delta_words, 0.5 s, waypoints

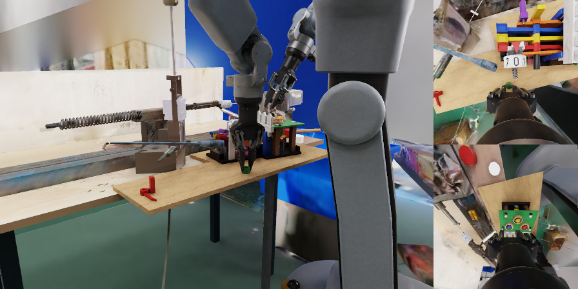R 175 143 1101, -46 86 -23, 47 2 -88, 39. L 78 280 854, -1 100 0, 91 1 41, 21. Camera 307, 0 25 97, 100 0 0

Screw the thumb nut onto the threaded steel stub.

R right 0 tipaway 0 L left 4 up 101 near 18 tipaway 27 ccw 13 tipright 4 close 21
